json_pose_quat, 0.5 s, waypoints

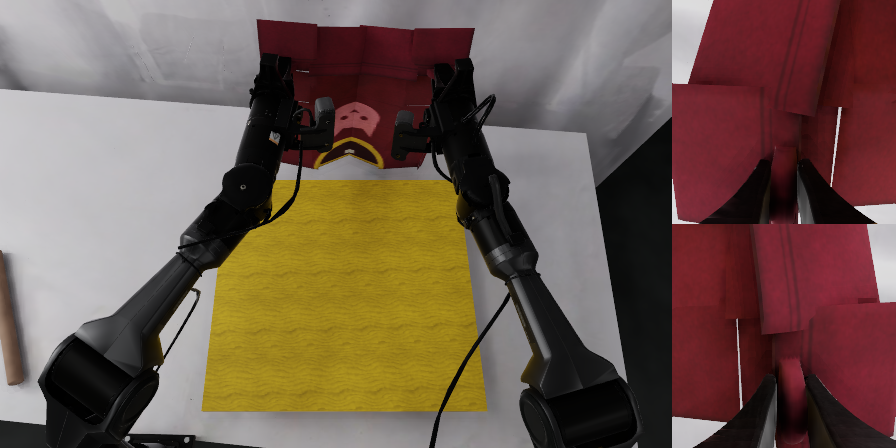R 575 -116 377, 98 20 -9, 8 3 100, 13. L 556 116 387, 100 -5 -7, -7 4 -100, 13. Camera 81 -5 899, 41 4 -91, 9 -100 0
{"right": {"position": [0.575, -0.116, 0.377], "rotation": [0.430, 0.463, 0.575, 0.520], "gripper": 0.013}, "left": {"position": [0.556, 0.116, 0.387], "rotation": [0.477, -0.495, 0.541, -0.485], "gripper": 0.013}}

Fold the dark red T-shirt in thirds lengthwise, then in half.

{"right": {"position": [0.467, -0.124, 0.383], "rotation": [0.403, 0.490, 0.587, 0.503], "gripper": 0.009}, "left": {"position": [0.447, 0.107, 0.391], "rotation": [0.444, -0.518, 0.554, -0.476], "gripper": 0.010}}
